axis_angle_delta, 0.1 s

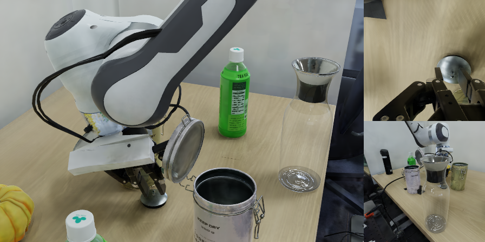R 548 -81 37, -26 -24 -94, 95 13 -30, 28. Camera 293 533 542, 27 -83 -48, -95 -31 0

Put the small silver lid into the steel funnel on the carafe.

position: 0.4 -0.3 -0.8; rotation: -0.35 0.28 -0.90 0.3; gripper: 2.8
